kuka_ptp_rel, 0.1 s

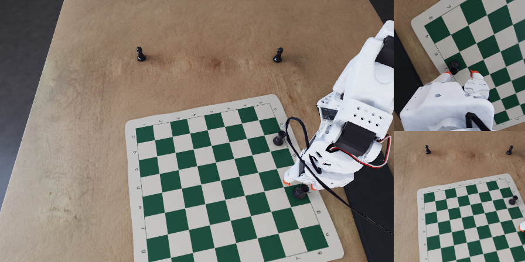R joints -55 0 12 76 -70, 119 159 60, 0 1 -100, 95 -31 0, 34. Camera 293 285 493, 0 -48 -88, -100 5 -3

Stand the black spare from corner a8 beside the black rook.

PTP_REL {A1 3.10, A2 -0.75, A3 0.83, A4 -0.45, A5 2.98}
GRIP(33.8)
